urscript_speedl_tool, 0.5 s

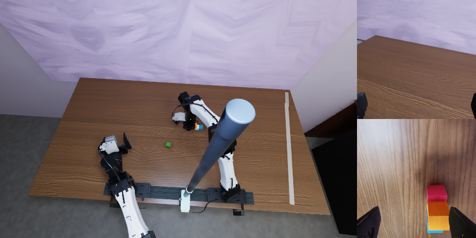R 83 924 471, 0 100 -1, 9 1 100, 59. L -300 803 340, -23 11 97, 97 -7 24, 96. Camera 1009, 2 87 49, 100 -2 0

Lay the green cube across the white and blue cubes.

speedl(in_tool([0.077, -0.085, 0.018, 0.03, -0.02, 0.14]), a=5) # right
rq_move(96) # right
speedl(in_tool([0.000, 0.000, 0.000, 0.00, 0.00, 0.00]), a=5) # left
rq_move(0) # left
